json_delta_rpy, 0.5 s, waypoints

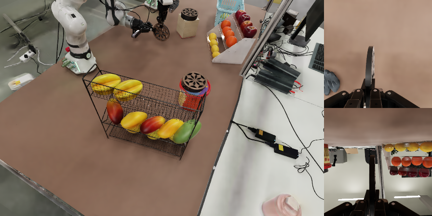R 265 -56 140, 100 7 0, -7 100 0, 10. L 323 -54 190, 0 0 -100, 5 -100 0, 10. Camera 855 -1143 871, -23 54 -81, 88 47 6

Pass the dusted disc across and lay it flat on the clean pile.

{"right": {"position": {"x": 0.6, "y": -0.7, "z": 0.3}, "rotation": {"roll": -0.3, "pitch": -0.2, "yaw": 0.0}, "grip": 0.38}, "left": {"position": {"x": 0.4, "y": 0.5, "z": 0.6}, "rotation": {"roll": -0.1, "pitch": -0.1, "yaw": 0.5}, "grip": 0.00}}
